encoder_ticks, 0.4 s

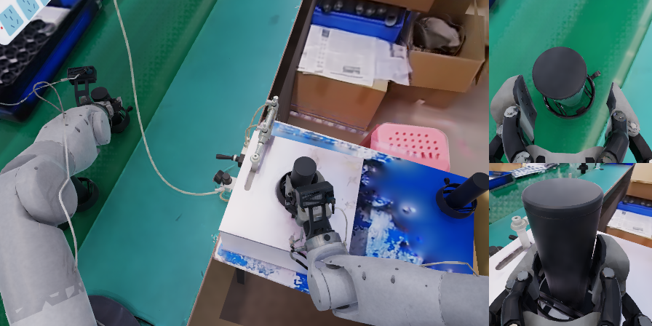R joints 26 -77 -51 -117 58 35 -61, 498 42 225, 87 50 0, 50 -87 0, 53. L joints 158 50 -92 -58 -72 2 4, 617 642 144, 74 41 -54, 48 -88 -1, 84. Camera 116 56 911, 48 15 -87, 30 -95 0
2346,1177,1472,716,2708,2448,1353,53,3850,2613,1001,1382,1233,2070,2088,84

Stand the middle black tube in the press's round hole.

2342,1174,1470,718,2708,2448,1356,85,3642,2584,1127,1172,1373,2008,2133,86
